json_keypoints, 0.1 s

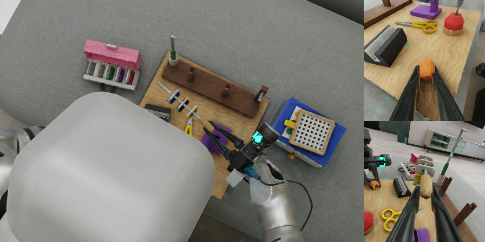R 255 -43 117, 22 98 -1, 94 -21 28, 13. L 169 92 18, 50 -82 -28, -85 -52 1, 15. Camera 114 -53 1007, 14 8 -99, 49 -87 0
{"right": {"points": [228.8, -159.8, 117.8, 239.3, -39.2, 112.4, 270.3, -46.0, 121.5]}, "left": {"points": [109.2, 190.7, 52.0, 153.8, 83.2, 18.0, 183.9, 101.5, 17.8]}}

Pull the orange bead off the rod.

{"right": {"points": [228.8, -159.6, 117.6, 245.4, -40.4, 114.2, 264.1, -44.5, 119.7]}, "left": {"points": [109.1, 190.1, 50.8, 147.1, 78.8, 16.9, 188.8, 103.7, 16.7]}}
